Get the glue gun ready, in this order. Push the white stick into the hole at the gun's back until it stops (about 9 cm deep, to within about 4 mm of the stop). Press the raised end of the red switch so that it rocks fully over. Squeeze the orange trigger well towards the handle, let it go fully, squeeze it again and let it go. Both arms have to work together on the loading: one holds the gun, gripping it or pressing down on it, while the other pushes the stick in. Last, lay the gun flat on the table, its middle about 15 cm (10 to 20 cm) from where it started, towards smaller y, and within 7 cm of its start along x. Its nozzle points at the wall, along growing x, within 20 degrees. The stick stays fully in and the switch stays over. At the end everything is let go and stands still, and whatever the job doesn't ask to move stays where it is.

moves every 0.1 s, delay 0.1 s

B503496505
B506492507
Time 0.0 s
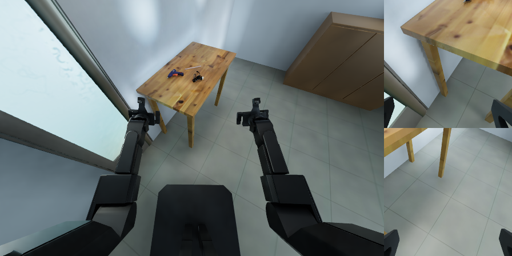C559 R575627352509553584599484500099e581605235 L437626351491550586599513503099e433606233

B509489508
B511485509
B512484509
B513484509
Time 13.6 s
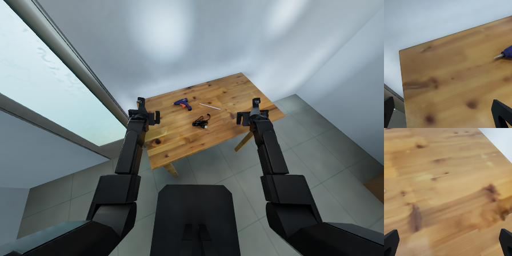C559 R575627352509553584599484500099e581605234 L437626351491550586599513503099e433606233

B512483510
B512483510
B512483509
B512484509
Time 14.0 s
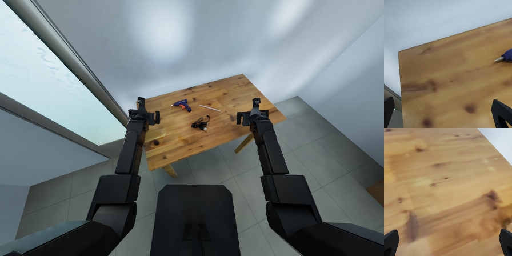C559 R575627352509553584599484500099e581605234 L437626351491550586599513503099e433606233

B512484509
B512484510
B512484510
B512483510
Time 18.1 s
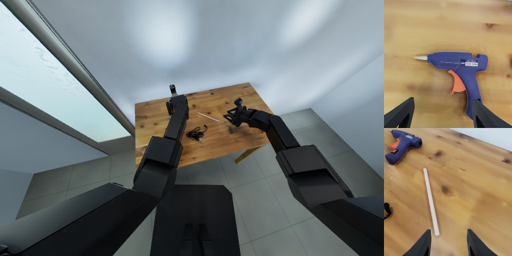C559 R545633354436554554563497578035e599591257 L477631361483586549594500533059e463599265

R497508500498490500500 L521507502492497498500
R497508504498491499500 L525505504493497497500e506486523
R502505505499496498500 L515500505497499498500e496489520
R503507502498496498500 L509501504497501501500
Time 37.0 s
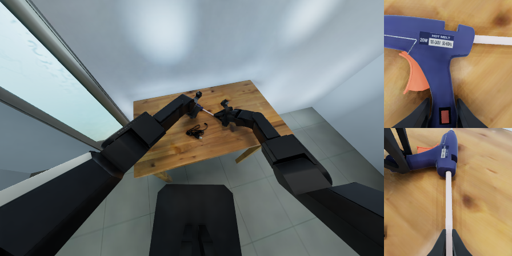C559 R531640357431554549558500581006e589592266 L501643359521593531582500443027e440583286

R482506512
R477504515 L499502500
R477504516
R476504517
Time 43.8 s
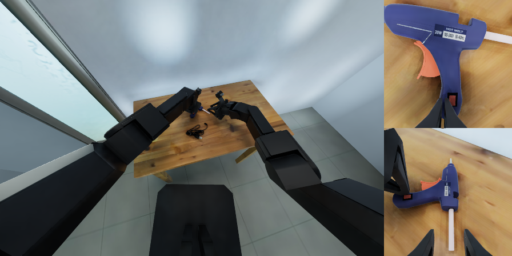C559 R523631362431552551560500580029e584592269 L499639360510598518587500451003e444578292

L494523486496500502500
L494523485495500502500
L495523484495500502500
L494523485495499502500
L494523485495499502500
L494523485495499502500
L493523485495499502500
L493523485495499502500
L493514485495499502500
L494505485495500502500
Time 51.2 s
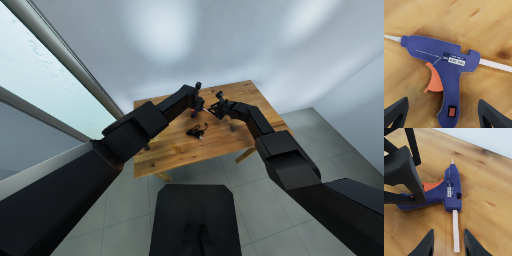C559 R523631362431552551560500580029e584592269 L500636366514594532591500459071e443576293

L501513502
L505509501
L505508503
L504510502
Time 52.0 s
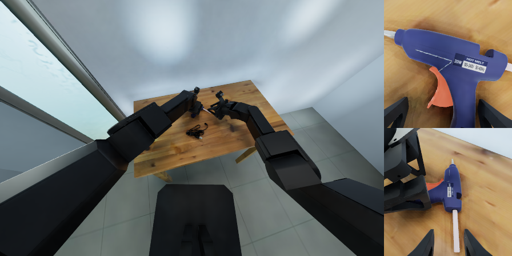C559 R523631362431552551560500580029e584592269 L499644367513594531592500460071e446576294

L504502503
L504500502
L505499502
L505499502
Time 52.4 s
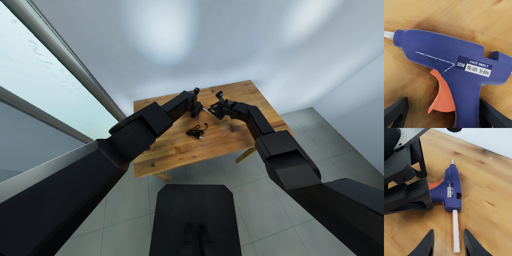C559 R523631362431552551560500580029e584592269 L499645367513594530592500460071e447576294

L505499502
L505499502
L504499501
L502500500
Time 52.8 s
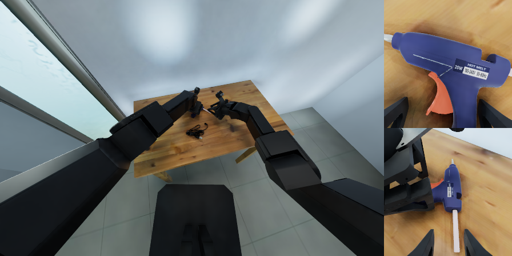C559 R523631362431552551560500580029e584592269 L500644368513594530592500460071e448575295

hold
hold
hold
R513498492 L500501500500500500478
R525495485 L500501500500500500478
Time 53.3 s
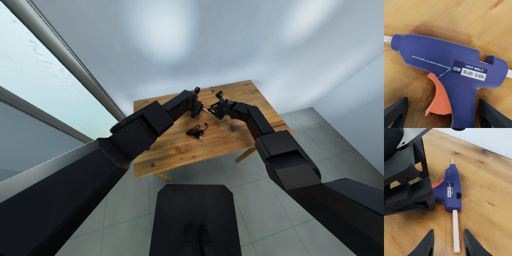C559 R523631361431552550559501581029e586593267 L500644368513594530592500460061e448575295

R526496488 L500501500500500500488
R529495490 L500501500500500500494
R526489487 L500501500500500500493
R522492490 L500501500500500500495
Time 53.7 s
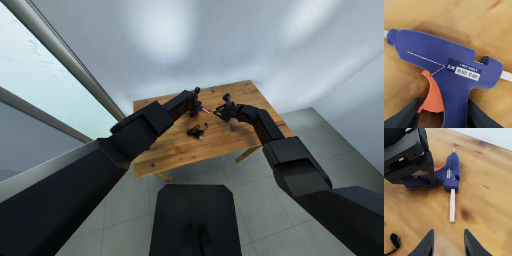C559 R532629355430551550559502581029e591593261 L500644368513594530592500460041e448575295

R525496490 L500501500500500500492
R520493489 L500501500500500500492
R524493489 L500501500500500500495
R518496494
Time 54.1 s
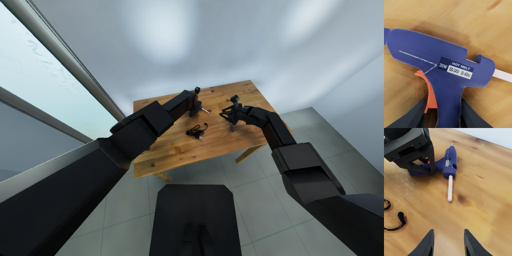C559 R541628351431552550560501580029e596593256 L500644368514594530592500460033e448575295

R512496496 L500501500500500500491
R510494495 L500501500500500500491
R514496494 L500501500500500500495
R514498495
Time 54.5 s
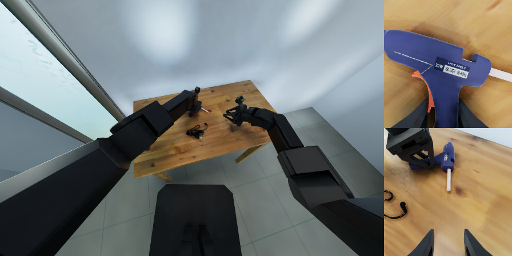C559 R545627349431552551560501580029e599592253 L500644368514594530592500460028e448575295

R510497496
R508496496
R509497496
R510497497
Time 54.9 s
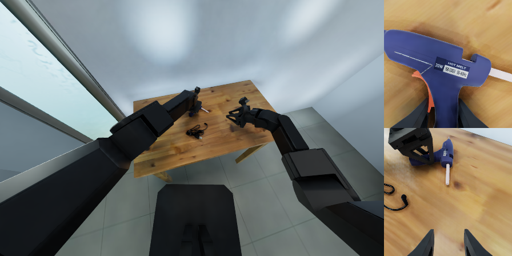C559 R547626347431552551560501580029e601592251 L500644368514594530592500460028e448575295

R507498498
R505498500
R503498500
R502498500 L500501500500500500530
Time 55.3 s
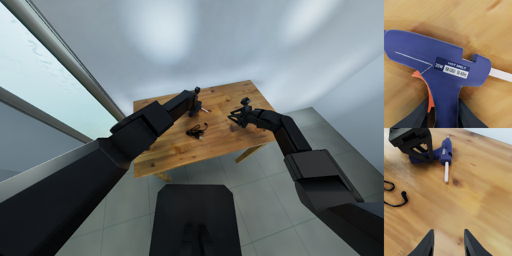C559 R549626347431552551560501580029e602592250 L500644368514594530592500460028e448575295

R503498500 L500501500500500500530
R503498500 L500501500500500500519
R503499500
R501500500
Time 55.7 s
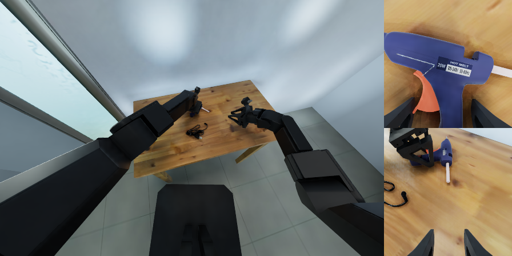C559 R549625347431552551560501580029e603592250 L500644368514594530592500460056e448575295

hold
hold
L500501500500500500492
L500501500500500500492
L500501500500500500487
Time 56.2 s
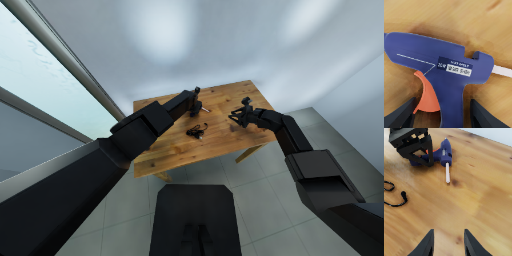C559 R549625347431552551560501580029e603591250 L500644368514594530592500460049e448575295

L500501500500500500492
L500501500500500500487
L499501500500500500492
L499501500500500500488
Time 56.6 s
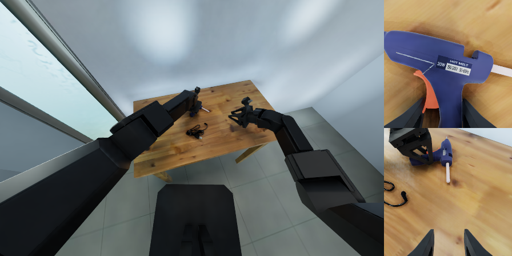C559 R549625347431552551560501580029e603591250 L500644368514594530592500460033e448575295

L499501500500500500492
L499501500500500500495
hold
hold
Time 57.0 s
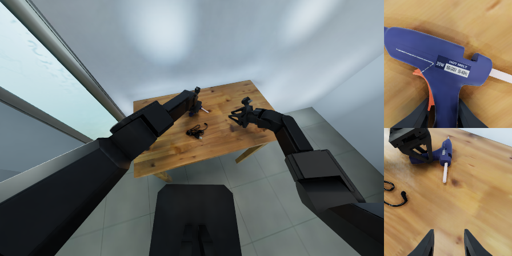C559 R549625347431552551560501580029e603591250 L500644368514594530592499460028e448575295

hold
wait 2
L500501500500500500540
L500501500500500500540
L500501499500500500529
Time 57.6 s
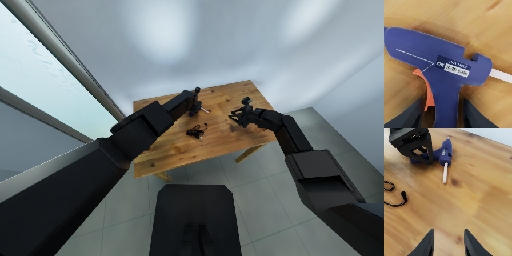C559 R549625347431552551560501580029e603591250 L500644368514594530592499460060e448575295

L500501500500500500509
hold
hold
hold
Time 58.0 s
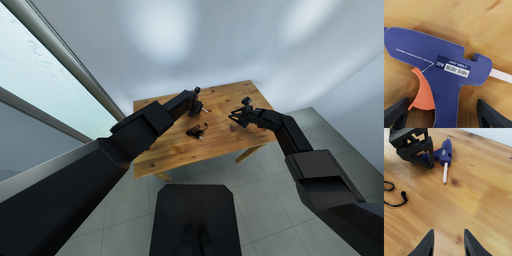C559 R549625347431552551560501580029e603591250 L500644368514594530592499460068e447576294

hold
L499501497503502499500
L498501495506504498500
L497501491506505497500
L494503490505504497500
L497500492509507496500
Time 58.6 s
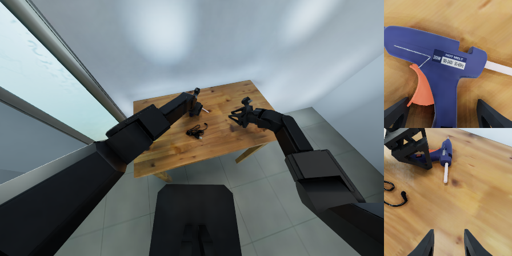C559 R549625347431552551560501580029e603591250 L500644366519591536590498456068e443578291

L500498494512509495500
L499501494507506497500
L498503495
L501499499
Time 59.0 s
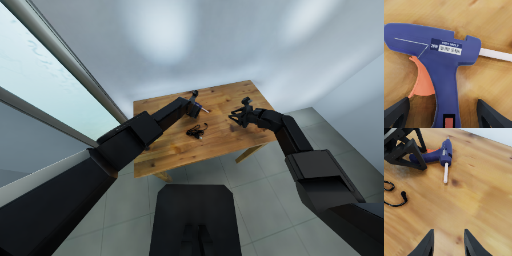C559 R549625347431552551560501580029e603591250 L499644365526587543586499450068e438580288

L502499499
hold
hold
hold
hold
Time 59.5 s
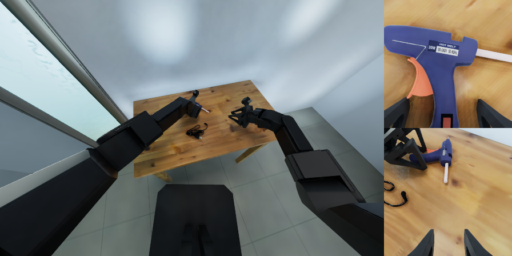C559 R549625347431552551560501580029e603591250 L500643365527586543586499449068e438581288

L499502499
L499502499
L499502499
hold
hold
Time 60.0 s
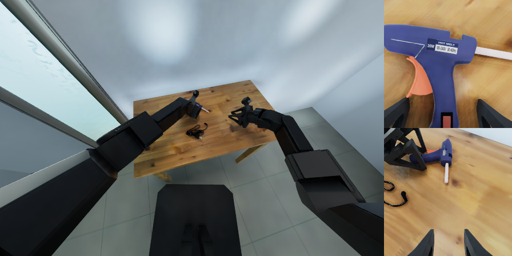C559 R549625347431552551560501580029e603591250 L500644364527586543586499449068e437581288

hold
L500501501500500500460
L500501500500500500460
L499501501500499500460
L499501501500499500466
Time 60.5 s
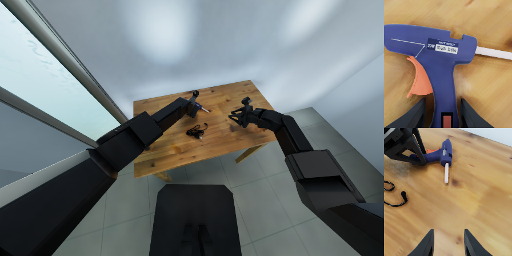C559 R549625347431552551560501580029e603591250 L500644364527586543586499449028e437581288

L500501500500500500473
L500501500500500500473
L500500500500500500473
L502487499500503500490
L504473498500507500490
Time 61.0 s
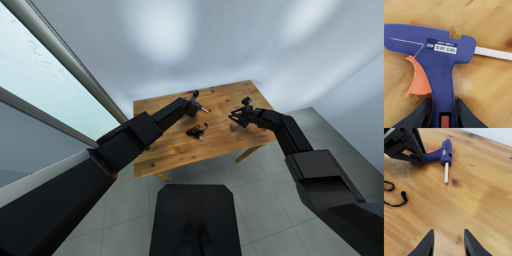C559 R549625347431552551560501580029e603591250 L500643364526587542586499448028e436580288

L509473499502513499490
L513478501503517499490
L513487501501517499490
L510492500501517499490
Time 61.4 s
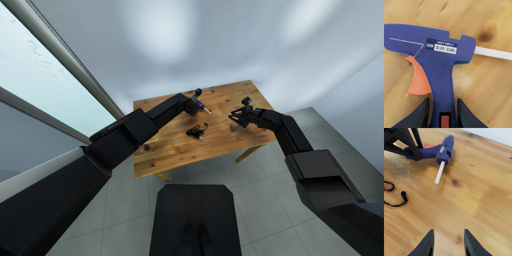C559 R549625347431552551560501580029e603591250 L504636361536586536571499430028e434577290

L506497501501515500490
L502501501500514501490
L502503501499515501490
L504503502499515501490
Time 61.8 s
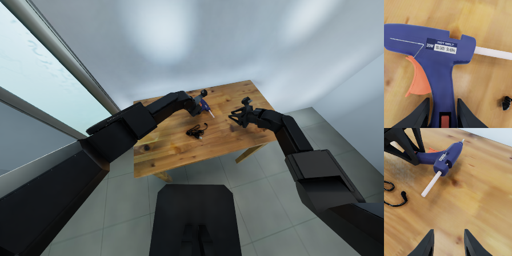C559 R549625347431552551560501580029e603591250 L508636358545586526551499414028e434573294

L502507504500510501490
L502511504500505501490
L505512501500503501490
L504509502500502501490
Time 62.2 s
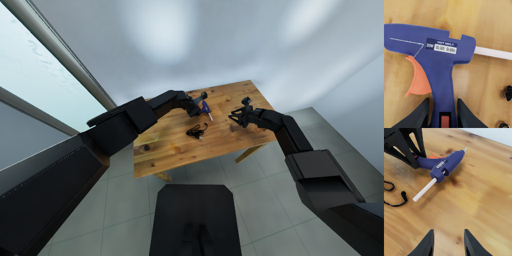C559 R549625347431552551560501580029e603591250 L508640358547586521542500409028e436569297

L504506503500502500490
L503505505500502500490
L503502505
L502502505
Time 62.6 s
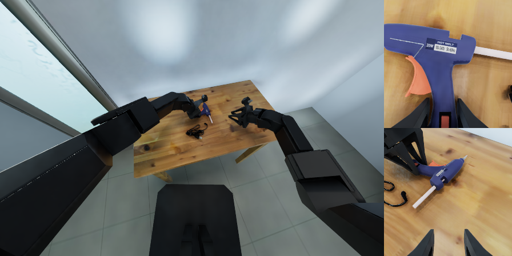C559 R549625347431552551560501580029e603591250 L509643358547586519540499408028e438569297

L503503505
L503502504
L503500503
L502500502
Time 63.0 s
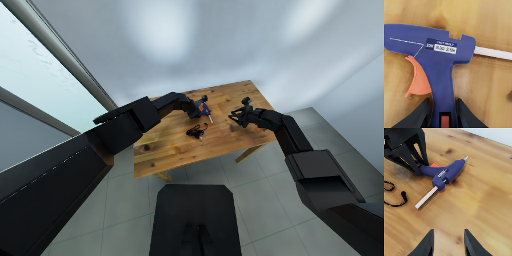C559 R549625347431552551560501580029e603591250 L509643359548586520540499408028e440569298

L502500502
L502500502
L502500502
L502500502
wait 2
